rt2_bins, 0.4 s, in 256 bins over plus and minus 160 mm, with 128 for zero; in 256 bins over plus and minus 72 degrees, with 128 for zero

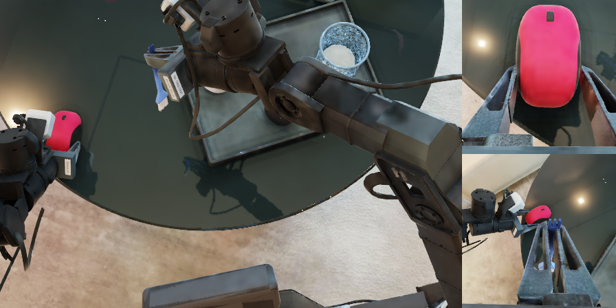R 426 37 328, 47 71 -52, 62 -69 -38, 6. L 422 255 21, 61 -21 -77, -33 -95 0, 55. Camera 100 -3 1081, 22 -4 -97, -20 -98 0

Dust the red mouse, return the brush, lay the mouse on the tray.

0 128 128 128 128 128 128 255 122 108 166 122 127 123 220
